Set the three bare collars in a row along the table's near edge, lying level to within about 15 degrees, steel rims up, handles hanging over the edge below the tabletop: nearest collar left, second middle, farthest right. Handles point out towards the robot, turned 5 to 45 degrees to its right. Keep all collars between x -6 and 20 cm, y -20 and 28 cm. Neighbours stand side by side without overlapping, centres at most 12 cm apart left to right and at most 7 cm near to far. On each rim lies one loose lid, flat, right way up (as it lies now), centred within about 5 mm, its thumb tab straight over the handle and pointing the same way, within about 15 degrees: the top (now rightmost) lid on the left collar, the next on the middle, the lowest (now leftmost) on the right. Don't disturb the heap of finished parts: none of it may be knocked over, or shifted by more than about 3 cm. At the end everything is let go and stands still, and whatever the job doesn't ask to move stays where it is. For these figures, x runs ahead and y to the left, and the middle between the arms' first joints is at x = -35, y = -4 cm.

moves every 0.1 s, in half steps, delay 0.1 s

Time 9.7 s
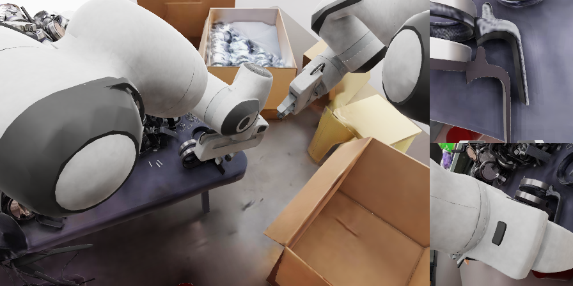C550 R538625376427546450520585550045e568535304 L503660364476596484582529549020e458540295

L507508504
hold
L498496501
L496492499
L497494497
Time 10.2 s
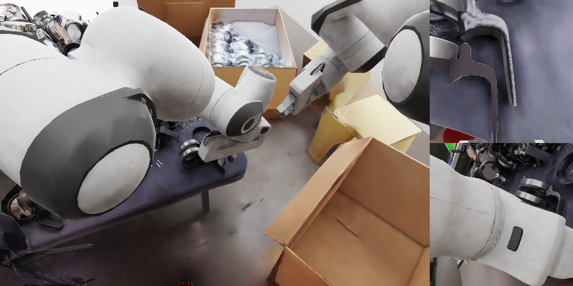C550 R538625376427546450520585550045e568535304 L505662364475595483581530550020e460542295

L497494497
L497494495
L497494495
L497494495
L497494495
L497494495
L497494495
L497496495
L497498495
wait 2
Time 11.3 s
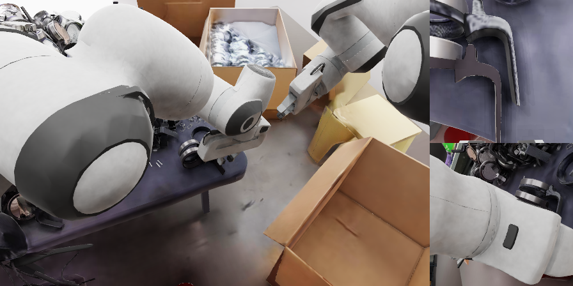C550 R538625376427546450520585550045e568535304 L505661364475595483581530550020e460542295

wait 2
L503502503
L501508502
L500514500
L498518501
L498518501
L499522502
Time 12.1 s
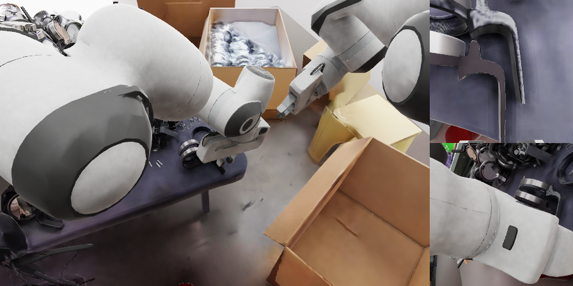C550 R538625376427546450520585550045e568535304 L504662363475595483581530550020e459541295

L499524502
L497528503
L499526504
L500528506
L500530506
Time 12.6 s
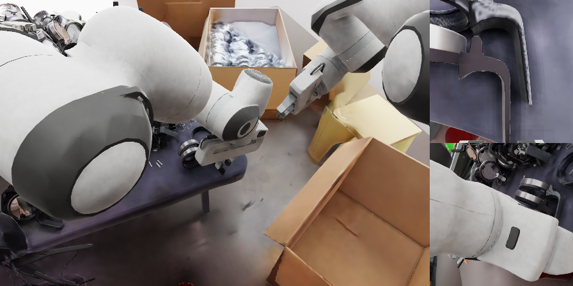C550 R538625376427546450520585550045e568535304 L503663362475595483581530550020e459541295

L500534506
L500532508
L500534508
L500536508
L500538506
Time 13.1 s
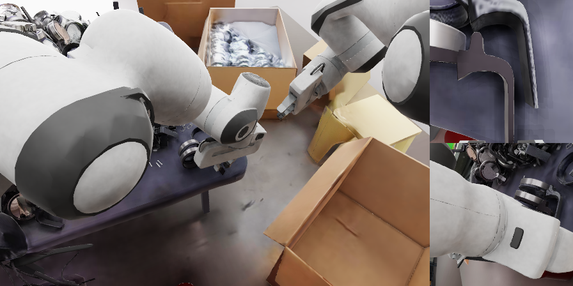C550 R538625376427546450520585550045e568535304 L502665362475595483581530550020e460542295

L502534508
L504528507
L505524509
L505520511
L505520511
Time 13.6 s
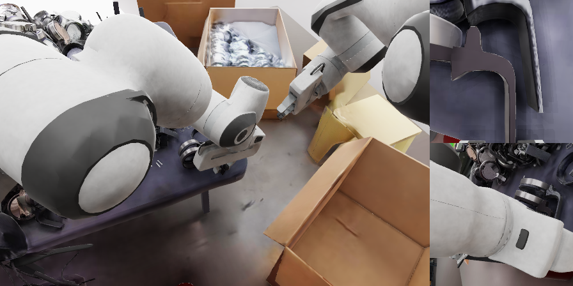C550 R538625376427546450520585550045e568535304 L502668361475595483581530550020e460543296

L505520511
L505518509
L505514509
L506508509
L506502507
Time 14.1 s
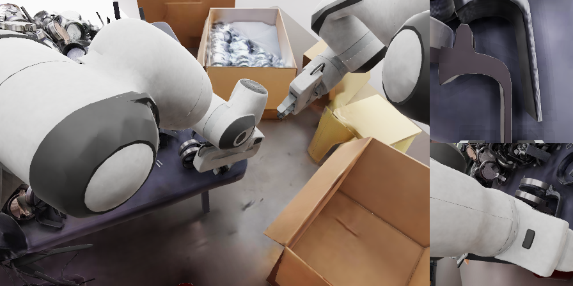C550 R538625376427546450520585550045e568535304 L502670362475595483581530550019e460544297

L503502505
hold
hold
L500500500
hold
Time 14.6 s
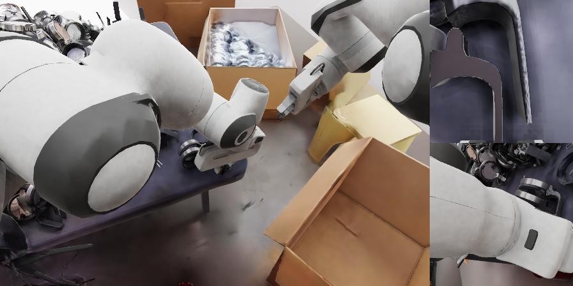C550 R538625376427546450520585550045e568535304 L502670363476596483582530550019e461545297

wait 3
L498500499
L498500499500500500494
L498500499500500500494
L498498499500500500491
L498496499500500500494
L498496499500500500495
L498496499
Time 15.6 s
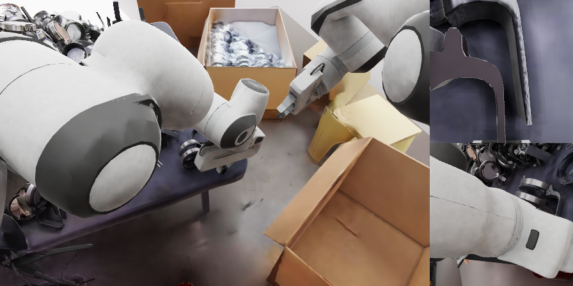C550 R538625376427546450520585550045e568535304 L502670363475595483581530550004e461545297

L498496499
L498496499
L503470487502504499504
L508442477504506499500
L510436475506508498500
L509426464508516498500
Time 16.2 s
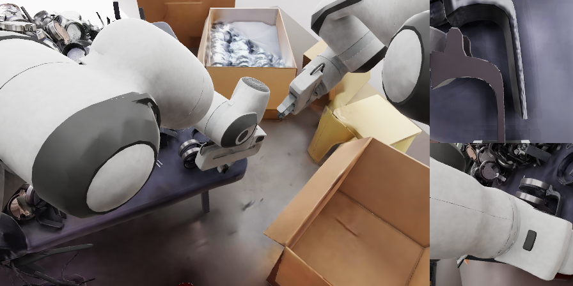C550 R538625376427546450520585550045e567535304 L504668363476596484582529550004e460544296

L503420458512522497500
R492506494 L497432457520532497500
R482512488 L491444459524540496500
R474518482 L487458460528546495500
R469522475 L485466460527548493500
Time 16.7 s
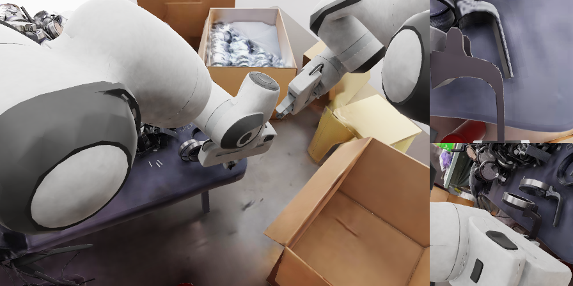C550 R537626376427547450520584550045e567535304 L507659359479598496590521539004e458535290

R468522471 L484470463529548492500
R467520469 L482470463529548492500
R467518469 L482468463529550492500
R467516469 L484466463527550493500
R468516471 L486466462527550493500
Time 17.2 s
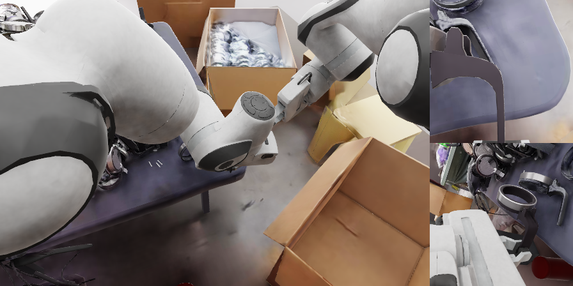C550 R532630373428547449520585549045e565535304 L507657356487597519599510513004e456529284

R468516471501504504500 L488466464527548493500
R466516472502504506500 L490466463527548493500
R466516472502504506500 L494466460527544491500
R474508480504506507500 L495472464517530493500
R474506482504506507500 L495474464514526492500
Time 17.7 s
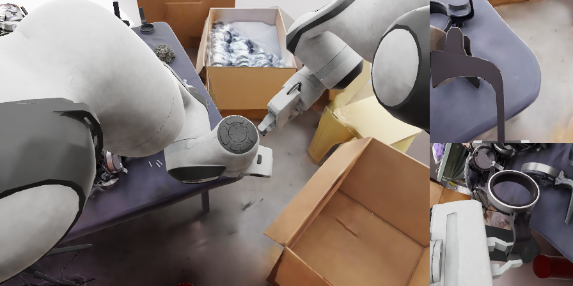C550 R526634368430548447521585549045e563534303 L507654353502592539598506481004e457526278

R475504484502506508500 L496476468514526492500
R475504484502506508500 L496476470514524492500
R478504489502508508500 L495484472511516495500
R478504489503508510500 L499492473509516495500
R478504489503508510500 L502500477509516495500
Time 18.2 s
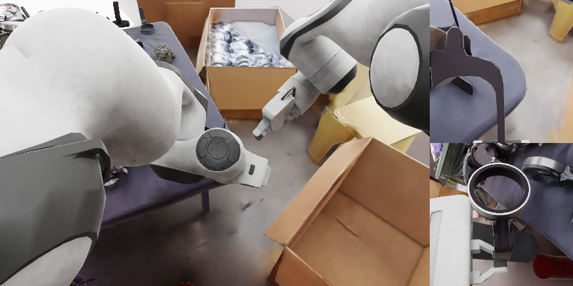C550 R524636366430548447521584549045e562533302 L507650351511588545595505468004e460526271

R478504487503508510500 L501504479509518495500
R478506487502508508500 L501506479512520497500
R480502489502506508500 L499508482508516498500
R483500492502506508500 L498510486506508500500
R486496495502508508500 L497508490
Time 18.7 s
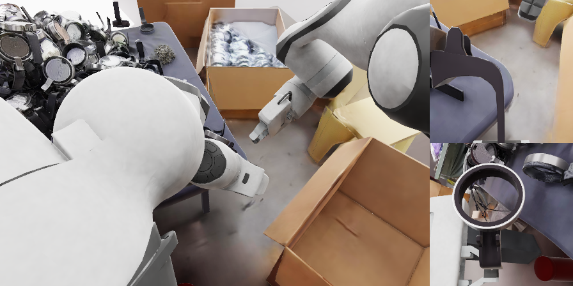C550 R522637364430548447521585549045e562533302 L507649348519585549590505456004e470531262

R489496499504508507500 L498504492
R491496498502508508500 L498498494
R491496496502508508500 L499496496499496496500
R493498496502506506500 L498500494
R497498497 L498504492
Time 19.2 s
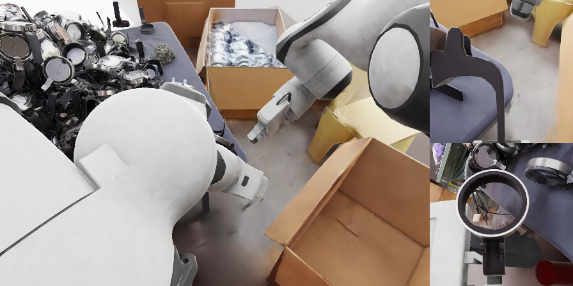C550 R520637364428547449520585549045e561533302 L507649348520585550590505456004e473533260

L498504492
L498504494
hold
hold
hold
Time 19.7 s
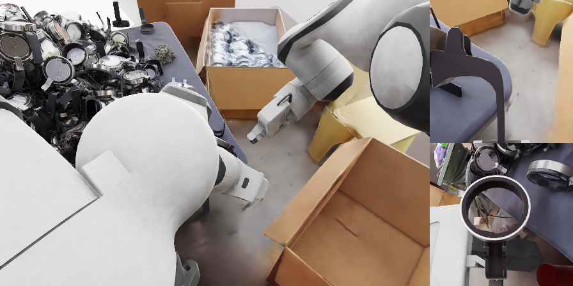C550 R520637364427546450520585549045e561532301 L507650347519585549590505457004e474533259

hold
R477514485
R456526468
R459524470
R453524463
R453520463498498501500
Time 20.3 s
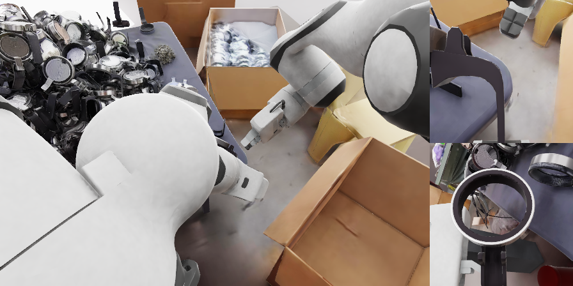C550 R515640360427547450520585549045e559532301 L507650347519585549590505457004e474533259

R463516469
R470510475
R484504486
R492498494
R498496499
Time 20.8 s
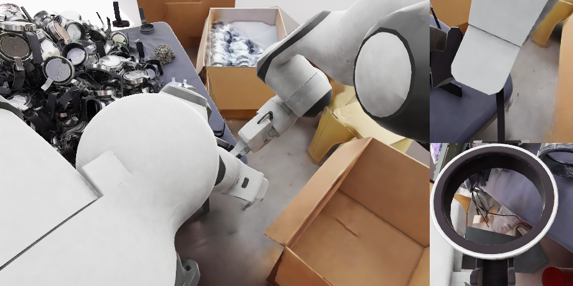C550 R509643355427546449520585549045e557532300 L507650347519585549590505457004e474533259

R498494501
R498496501501500502494
R498498501501500502494
R500500500498500501487
R502502499498500501487
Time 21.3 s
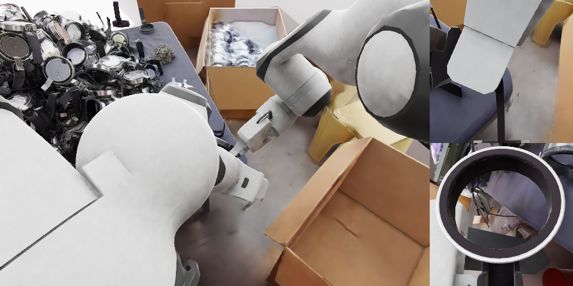C550 R509642355427546449520585549033e557531300 L507650347519585549590505457004e474533259

R502502499500500500487
R502502499500500500488
R500502500500500500494
R500502500500500500494
R500502500500500500494 L501500502500500500540
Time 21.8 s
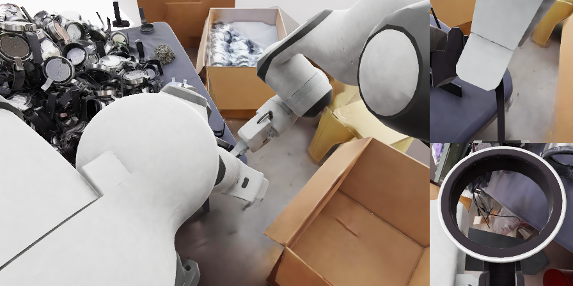C550 R509642355427546449519585549021e557531300 L507650347519585549590505457003e474533259

R502502499500500500504 L501500502500500500540
R500502500 L501500502500500500529
R501500502 L502500499500500500508
hold
hold
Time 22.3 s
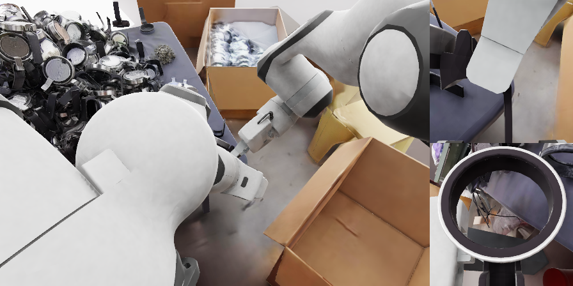C550 R509643355427546450520585549021e557531300 L507650347519585549590505457045e472532260

hold
L486474493499504502500
L470448487495506503500
L470448487495506503500
L458452490489510505500
L458450497489512505500
L451460503487514506500
L449446510489516505500e341432557
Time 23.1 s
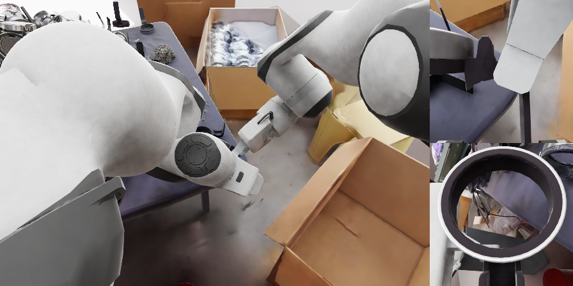C550 R509643355427546450520585549021e557531300 L503647348517588545588506454045e460525268

L441446512489516507500
L439454510492514508500
R505504495 L430458510489516511500
R505504495 L444468500490514509500
R503504495 L441468503487516512500
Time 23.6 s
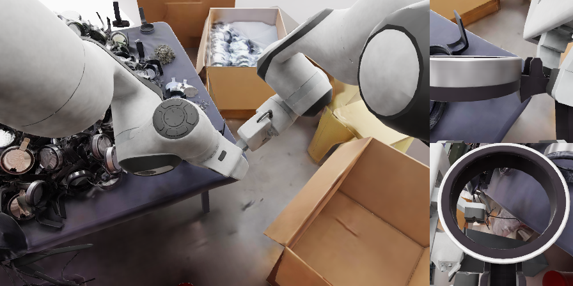C550 R509642356426546450519585549021e557531300 L495641354518591537584505446045e439517278

R503504495 L450472499490514511500
R503504497 L439466506487518514500
L432460516484522517500
L422454525480526520500
L425452530482526519500
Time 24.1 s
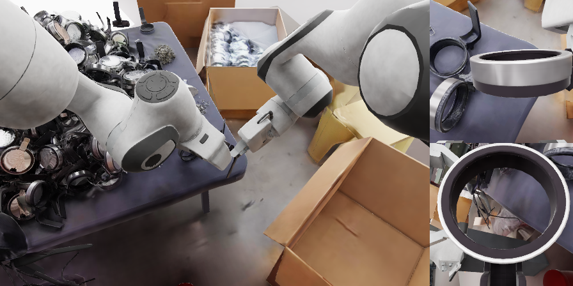C550 R509642356426546450519585549021e557531300 L484637358515596524577504436045e429515278

R490508492507502488500 L445452550481528522500
R479516485517508477500 L467452563477532523500
R476514481517508477500 L487462551480526518500
R468504471518508474500 L506468562479526516500
R465496470519512472500 L519480571477528516500
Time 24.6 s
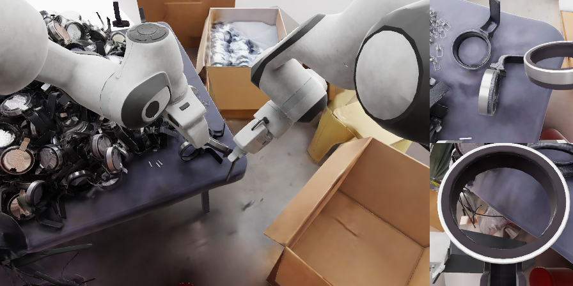C550 R508647355430555454527580554021e555530298 L476629367506599511566504425045e425514277

R470492475518514474500 L521492569477524514500
R466494472521518472500 L517502557484518510500
R463498469525520469500 L510510539492510508500
R460502465528524466500 L503512520498508507500
R456502460528524466500 L498508509500506508500
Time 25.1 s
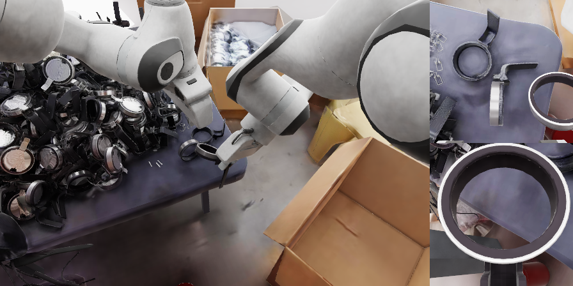C550 R502651352442576470547562563021e549524289 L479627376504600499558497418045e425518285

R456502460530524465500 L495502505502506508500
R459502461530524465500 L495498505503506510500
R459502463530524465500 L495498505502504508500
R461504463529524468500 L497498503
R458508468529524468500 L497500503
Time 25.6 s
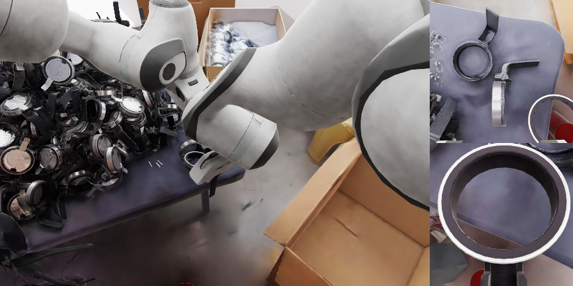C550 R494655346459591490565537567021e543521282 L479627376501600500555499416045e426518286

R456512475528522466500 L497502503
R444520490527518468500 L496504501
R435530505523516471500
R445534513519514478500
R450542524516512483500
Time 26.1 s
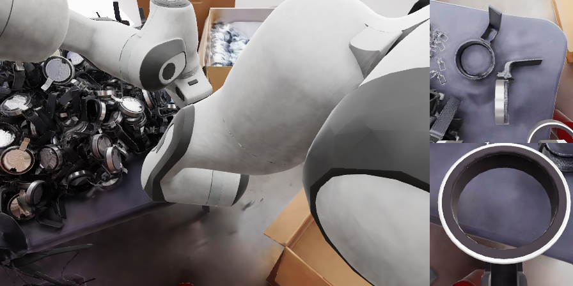C550 R485657342478597509576512564021e532523276 L478627376500600500555500417045e426518286

R456544530513510486500
R461540533511510489500
R471540531508508492500
R478536525507506496500
R482534519506504498500
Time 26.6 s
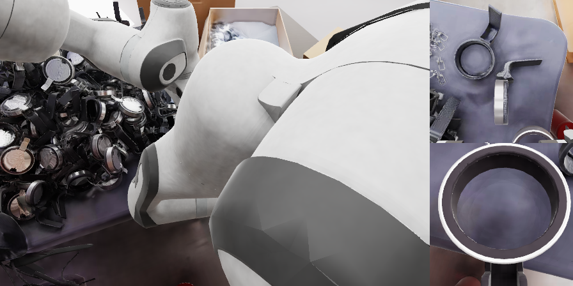C550 R479664343486598515579502561021e522528274 L478627376499600500556500417045e426518286

R488524516506504498500
R487522514504504501500
R485520512504506501500
R485522512502506501500
R487524512503506503500
